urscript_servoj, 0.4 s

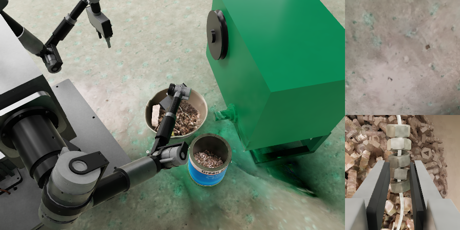R joints 145 -97 -144 -39 41 57 -55, 609 4 124, 33 28 -90, 94 -4 33, 12. L joints -111 -87 102 -111 -9 130 -17, 471 422 332, 1 0 -100, 0 -100 0, 82. Camera 47 -680 1294, 35 45 -82, 79 -62 0
servoj([2.5266, -1.6877, -2.5134, -0.6723, 0.7155, 1.0007, -0.9544]) # right
rq_move(217) # right
servoj([-1.9383, -1.5108, 1.7846, -1.9416, -0.1640, 2.2742, -0.2890]) # left
rq_move(0) # left

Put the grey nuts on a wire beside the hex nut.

servoj([2.4261, -1.5417, -2.5091, -1.0602, 0.7491, 1.2328, -0.7125]) # right
rq_move(232) # right
